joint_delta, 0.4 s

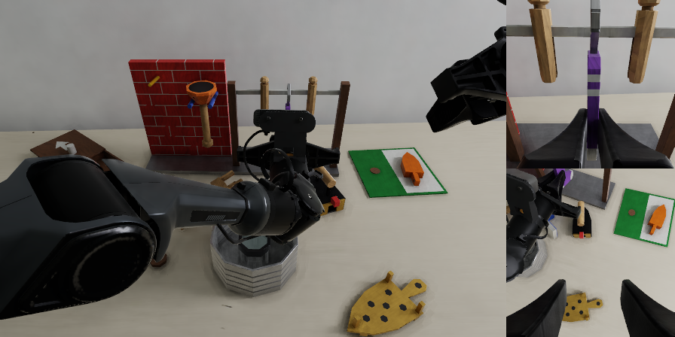R joints 7 75 -65 9 54 -12, 316 -230 273, 51 19 -84, 31 -95 -3, 45. L joints -51 149 -107 -67 -51 47, 524 -76 113, 99 -6 -14, -6 -100 0, 8. Camera 5 -20 452, 78 1 -62, 0 -100 -2

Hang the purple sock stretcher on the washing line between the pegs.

R500500500500500500501 L520545411480531546492
